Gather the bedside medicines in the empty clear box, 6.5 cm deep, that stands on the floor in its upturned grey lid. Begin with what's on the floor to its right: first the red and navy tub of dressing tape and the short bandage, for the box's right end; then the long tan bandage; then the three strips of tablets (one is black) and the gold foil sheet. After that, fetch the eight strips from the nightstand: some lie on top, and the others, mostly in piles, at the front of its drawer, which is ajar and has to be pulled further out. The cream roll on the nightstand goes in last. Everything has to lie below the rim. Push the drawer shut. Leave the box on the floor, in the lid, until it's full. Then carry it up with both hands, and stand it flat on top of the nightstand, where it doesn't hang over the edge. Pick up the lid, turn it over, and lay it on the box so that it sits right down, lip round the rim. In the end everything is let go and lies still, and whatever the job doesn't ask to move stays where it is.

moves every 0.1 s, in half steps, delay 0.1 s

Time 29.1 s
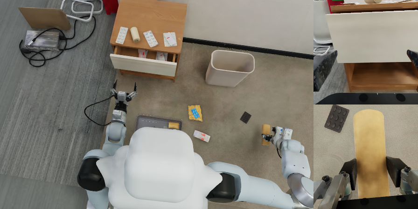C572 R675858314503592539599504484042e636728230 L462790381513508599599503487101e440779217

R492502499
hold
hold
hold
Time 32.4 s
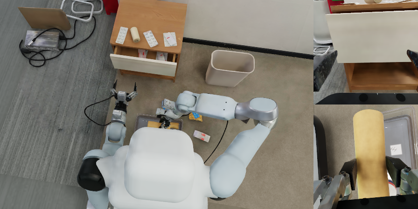C572 R506831322457588478514531594042e612721309 L462790381513508599599503487101e440779217

hold
R502512502
R502526502
R502542498e476494523
R502552496e471492527
R508556501
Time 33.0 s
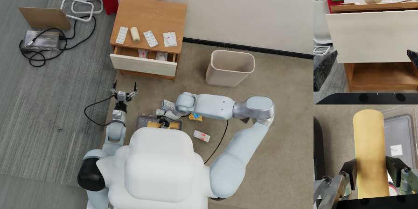C572 R505838321457587477514531594042e609722311 L462790381513508599599503487101e440779217

R506558503
R504560498
R504560498e468514520
R504562498e464512522
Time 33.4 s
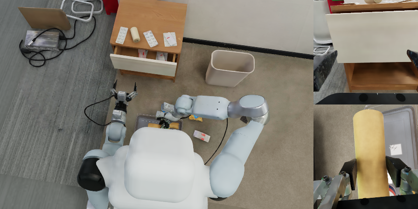C572 R505848322457587478514531594042e604725314 L462790381513508599599503487101e440779217

R508560501
R506560501
R504560498
R502560496
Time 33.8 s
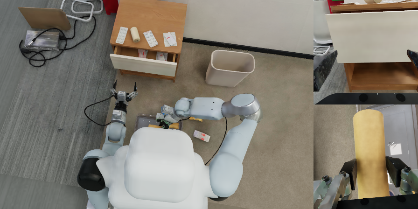C572 R506860322457588478514531594042e598729316 L462790381513508599599503487101e440779217

R504560496
R504560496
R504560496
R504560498
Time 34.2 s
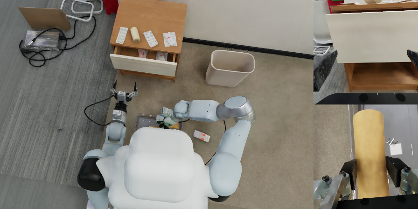C572 R506871322457588478514531594042e594736316 L462790381513508599599503487101e440779217

R504560496
R504548498
R504536496
R502518498500498500514
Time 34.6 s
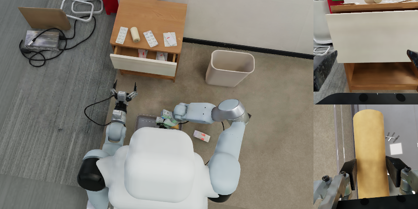C572 R506879322457588478514531594042e590742315 L462790381513508599599503487101e440779217

R502510496500498500508
R502502498500500500506
R502502496
R521460508
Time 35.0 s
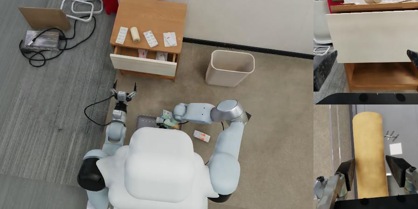C572 R506881322457588478514531594050e591740315 L462790381513508599599503487101e440779217

R542418517
R557394526504502498500
R558394516506504497500
R562400495508506495510
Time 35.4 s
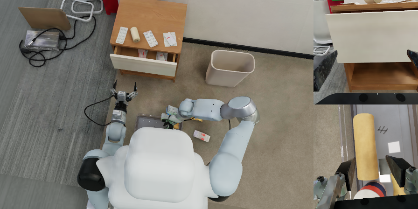C572 R517863326459589480516529594050e603728313 L462790381513508599599503487101e440779217

R569404488511508493510
R568402480511508493514
R568402482511508493509
R539440490508504495506
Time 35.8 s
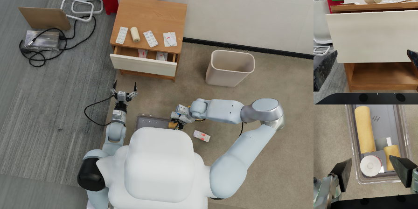C572 R533845324463593490524520595064e617715305 L462790381513508599599503487101e440779217

R507478493
R498498496
hold
hold
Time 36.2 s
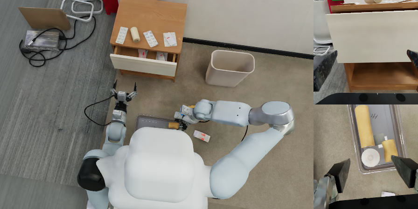C572 R534842323464593491525519595066e622711300 L462790381513508599599503487101e440779217

R506508503502502500500e505508491
R527532511506506501500e519528472
R562564515510512501500e534552444
R604592509512516497500e543566417
R640608491513518491500e545564400
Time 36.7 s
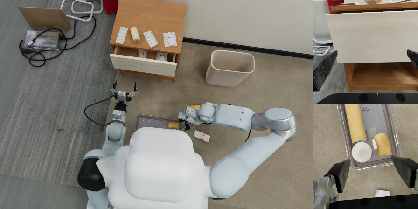C572 R542850326464593498528513595066e626716294 L462790381513508599599503487101e440779217

R667610467510518485500e542552393
R677598446506514481500e535536398
R657574442504510481500e527520415
R604546456503508488500e516508446
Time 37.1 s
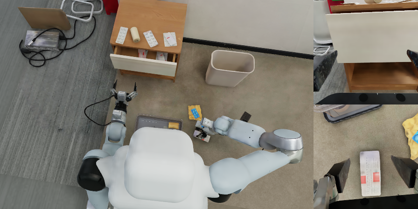C572 R578872318476597509538501592066e633726274 L462790381513508599599503487101e440779217

R542518479e506504477
R508504497
hold
hold
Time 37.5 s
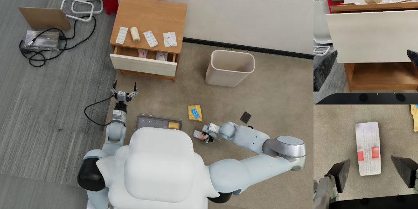C572 R583874316478597510540500592066e635727270 L462790381513508599599503487101e440779217

hold
R498516502
R494532503
R490546499
R490554499498498500500
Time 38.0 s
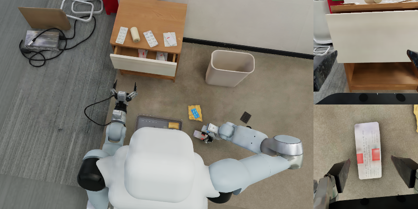C572 R582879316478597510540499592066e633730272 L462790381513508599599503487101e440779217

R494542499
R500524500
R502512498
R498508498
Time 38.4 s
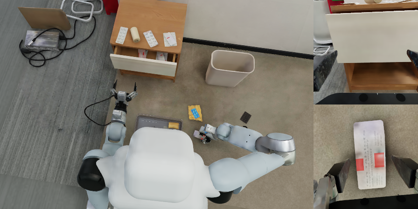C572 R581885317478597509539500592066e630734274 L462790381513508599599503487101e440779217

R498506498500502500478
R500504500500502500478
R500502500500500500470
R500500500500500500482
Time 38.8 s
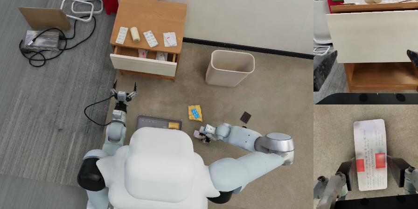C572 R581886316478597509540500592047e630734274 L462790381513508599599503487101e440779217

R498476500500500500485
R496452500500500500485
R471430507500512500485
R445420512500522502490
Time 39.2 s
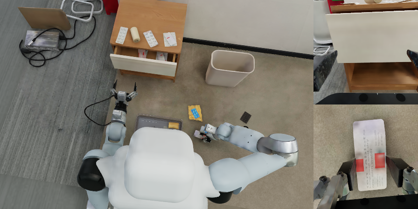C572 R581878316480598510543500590046e632731272 L462790381513508599599503487101e440779217

R421412517502526504490
R421412517502528502490
R417410515500528504490
R419410513500526504490
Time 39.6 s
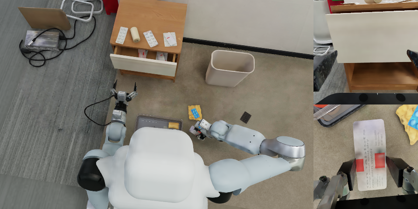C572 R567862319482597514561500579046e635727269 L462790381513508599599503487101e440779217

R423412513502526502490e500488514
R421414511502528502490e495490525
R448446506500514502490
R476478501
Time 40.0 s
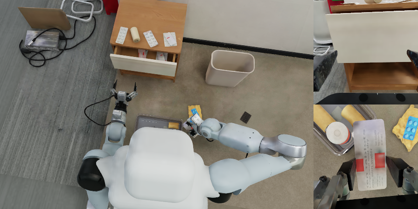C572 R554847321484597518574500567046e634726271 L462790381513508599599503487101e440779217

hold
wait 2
R488502503500504500490
R476504505500508500490
R458510505500512500490
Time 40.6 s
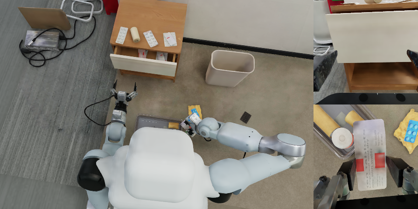C572 R552847322485597518576500565046e633727274 L462790381513508599599503487101e440779217

R450512505500516500490e472518555
R442514506500518502490e465516568
R449514510502516498490
R451516509500516498490
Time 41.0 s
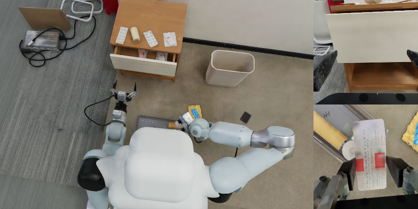C572 R541849324487597520584500555046e627732283 L462790381513508599599503487101e440779217

R444516506500518500490
R445516510500518500490e454526553
R442516506500518500490e450524556
R451514511502518498490
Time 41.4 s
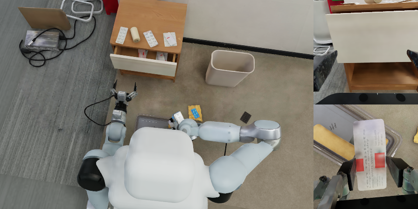C572 R530852326490597522590500543046e618740291 L462790381513508599599503487101e440779217

R449516508500518500490
R444516506498518500490
R447516510500520500490
R445516510500520500490
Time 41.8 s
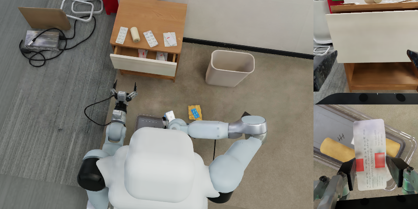C572 R519854328493597523595500531046e608747298 L462790381513508599599503487101e440779217

R446518506500518500490
R445516508500518500490
R446516506500520500490
R447516508500520500490
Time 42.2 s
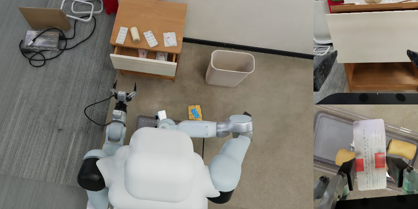C572 R508857329496597524598500518046e597755301 L462790381513508599599503487101e440779217

R447516508498520500490
R447516508498520500490
R447516508500520500490e435522515
R448518506500520500490e433520513
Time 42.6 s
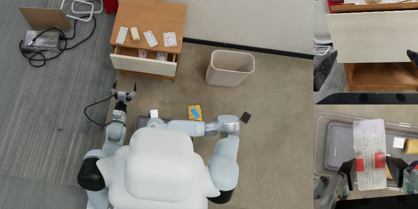C572 R497859331498597524600501504046e585761302 L462790381513508599599503487101e440779217

R449518510500518498490
R451520509500520498490
R449520508500520500490
R460534504498516498490
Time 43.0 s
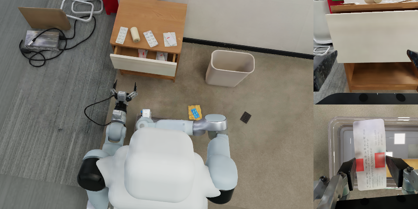C572 R486862333502597524600501491046e572765304 L462790381513508599599503487101e440779217

R470546503498512498490
R488558501500508498490
R500562500
R506564495
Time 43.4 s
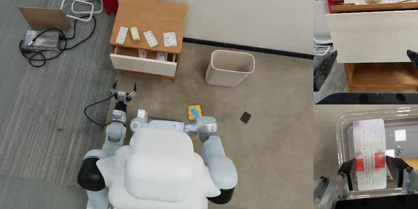C572 R482872334503597524599500485046e564769301 L462790381513508599599503487101e440779217

R506562495
R506550495
R506536497
R502520498500498500514
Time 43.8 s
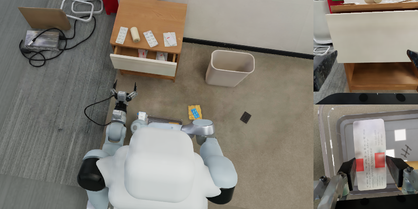C572 R482881334504597524599500485046e561771299 L462790381513508599599503487101e440779217

R502510496500498500508
R502504496500500500506e500510486
R502502496e500512484
R500460484
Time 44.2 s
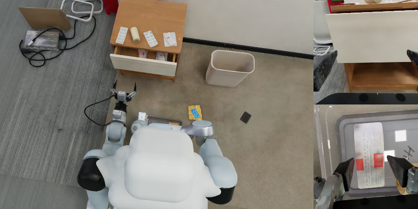C572 R482882334503597524599500485054e562771298 L462790381513508599599503487101e440779217

R497416474
R506392485500504502500
R523394493502508502500
R551402504504516502512
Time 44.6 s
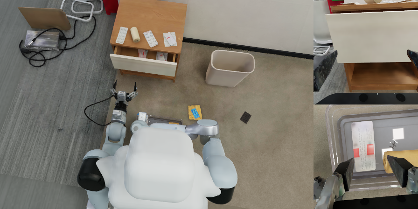C572 R486865330506597523598498482054e569769299 L462790381513508599599503487101e440779217

R557408506504518502512
R566410511502520502517
R564408511502520502511e564446531
R535442510504512502507e540456530
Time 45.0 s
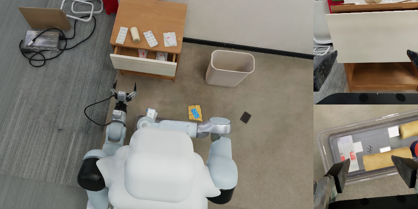C572 R500848330509597522594499467071e580764301 L462790381513508599599503487101e440779217

R509474513
hold
hold
hold
